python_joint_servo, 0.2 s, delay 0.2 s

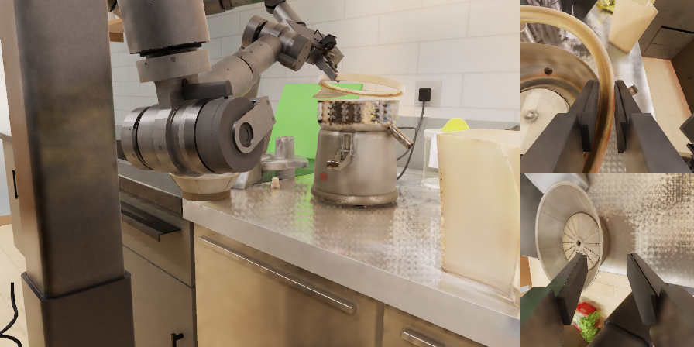R joints 100 -87 -105 -106 33 88 27, 320 -74 110, 25 55 -80, -1 -82 -57, 29. L joints -143 -112 143 -49 -71 62 39, 518 -184 287, -14 -77 -62, -98 2 19, 10. Camera -246 -807 260, 65 74 -19, 75 -66 0
right.servo_j([1.741, -1.521, -1.832, -1.846, 0.572, 1.535, 0.479])
right.gripper.move(0.029)
left.servo_j([-2.501, -1.946, 2.503, -0.858, -1.233, 1.085, 0.682])
left.gripper.move(0.010)

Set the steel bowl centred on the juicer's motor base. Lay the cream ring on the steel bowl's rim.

right.gripper.move(0.030)
left.servo_j([-2.468, -1.907, 2.564, -0.925, -1.232, 1.041, 0.660])
left.gripper.move(0.000)
